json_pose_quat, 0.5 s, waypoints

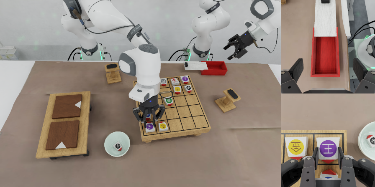R 690 -3 144, 40 6 -91, 15 -99 0, 37. L 219 474 138, 0 -55 -84, -100 1 0, 87. Camera 1052 -54 873, -59 1 -81, 0 100 2
{"right": {"position": [0.690, -0.003, 0.144], "rotation": [0.014, -0.976, -0.073, -0.207], "gripper": 0.037}, "left": {"position": [0.219, 0.474, 0.138], "rotation": [0.201, 0.675, -0.681, 0.201], "gripper": 0.087}}

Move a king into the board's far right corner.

{"right": {"position": [0.692, -0.003, 0.144], "gripper": 0.048}, "left": {"gripper": 0.088}}
